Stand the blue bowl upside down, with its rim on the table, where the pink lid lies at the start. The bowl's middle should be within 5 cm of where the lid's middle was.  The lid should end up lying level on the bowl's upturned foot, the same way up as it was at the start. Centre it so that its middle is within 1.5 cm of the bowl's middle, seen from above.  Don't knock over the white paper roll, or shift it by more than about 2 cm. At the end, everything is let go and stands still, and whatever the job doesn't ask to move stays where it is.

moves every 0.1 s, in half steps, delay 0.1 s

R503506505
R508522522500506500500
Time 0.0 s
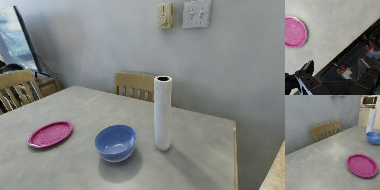C526 R400526316498600497530498405085

R515550544500512500500
R518584572501520498500
R516620597500528497500
R508654616500536497500
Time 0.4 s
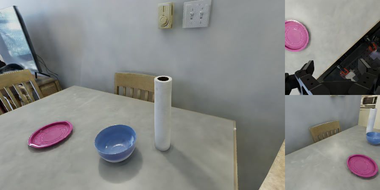C526 R403532322498600498525499403085

R493682630500542497500
R474704632501546498500
R452720629501548498500
R455672595500536500500
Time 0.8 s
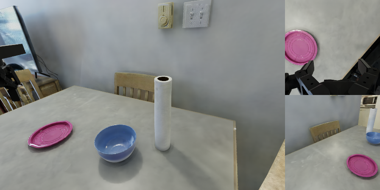C526 R402554338499600499508499400085

R439674582500536500500
R427670569500536500500
R416672560500536500500
R412666549500536500500
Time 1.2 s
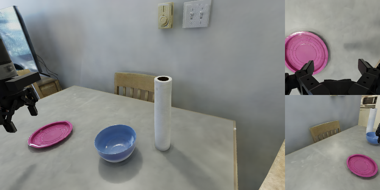C526 R395574348500600499492499400085

R417644535500532500500
R432610522500524500500
R453574510500516500500
R472544503500508500500
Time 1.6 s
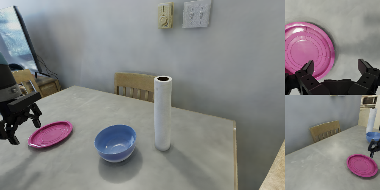C526 R387590353500600500480500402085

R483524499
R490514497
R493508496
R495506496
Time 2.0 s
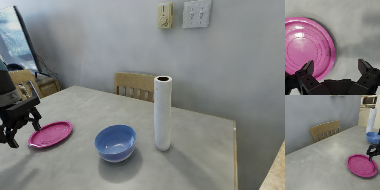C526 R385592353500600500478500402085

R495506496
R498504496
hold
hold
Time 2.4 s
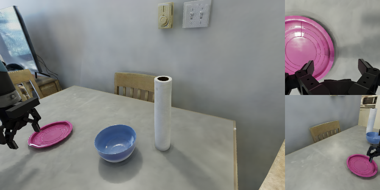C526 R384593353500600500478500402085

hold
hold
hold
R506508505500500500460
R512518507500500500460
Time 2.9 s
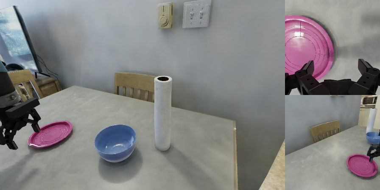C526 R384593353500600500478500402085

R517528511500500500460
R521530512
R517536511500500500460
R512538507502500501476
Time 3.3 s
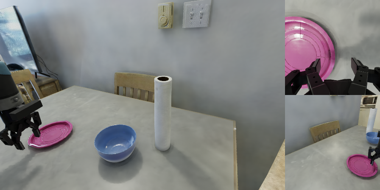C526 R386597353500600499478499402045

R508540506502500501490
R505534504502500501481
R503528503500500500486
R502520501500502500465
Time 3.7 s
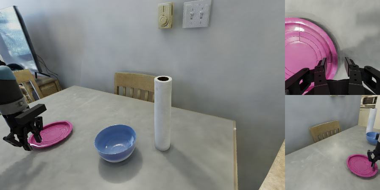C526 R387601354499600500478500402035

R502514501500502500465
R500508500500502500470
R500502500500500500474
R500488500500500500484
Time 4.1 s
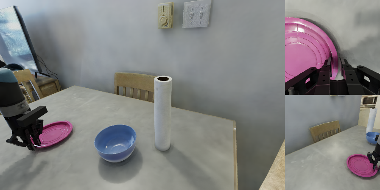C526 R387603354499600500478500402010

R500476500500500500490
R500464500500500500490
R502456501501500498490
R503450503
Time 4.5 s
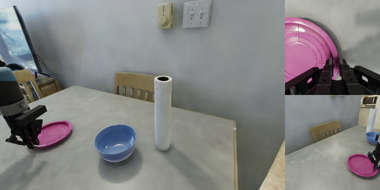C526 R387600354499600499478499402010

R502446504
R502448504
R502460504
R502472504
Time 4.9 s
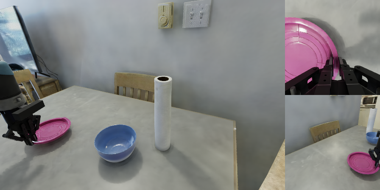C526 R387595354499600500478499402010

R502482504
R502488504
R502490504
R502492504
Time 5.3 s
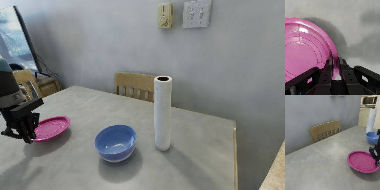C526 R387593354499600500478500402010

R502496501
hold
hold
hold
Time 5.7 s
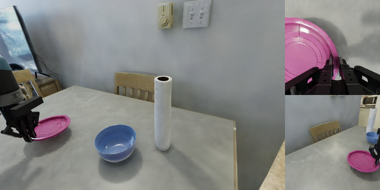C526 R387592354500600500478500402010

hold
R501502511500502500490
R507502545500510500490
R511502593499522502490
R512506648499534502490
R509514695499544502490
R498524727499552502490
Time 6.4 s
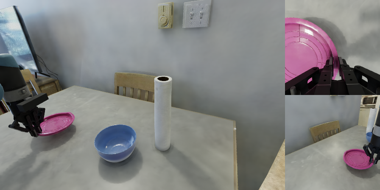C526 R389592367500600500469500405010

R485534740499556502490
R473542733499554502491
R466544703499548502491
R469540656499538502491
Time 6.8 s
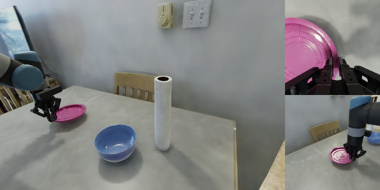C526 R388595395500600501448500415010

R475532602499526502491
R483522558499516502491
R488516529499508502491
R494512513
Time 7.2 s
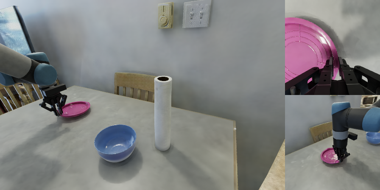C526 R385598407500600501439500420010

R496510505
R497508500
R498506499
hold
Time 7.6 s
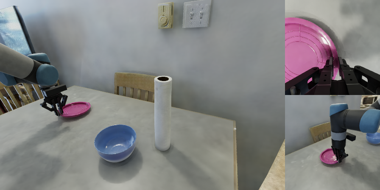C526 R384599408499600500439500421010

hold
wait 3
R501508498
R501518498
R501518498
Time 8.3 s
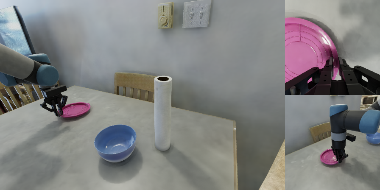C526 R384600408499600500439499421010

R500518500
R501516498
R501512498498500499516
R501508498498500499516
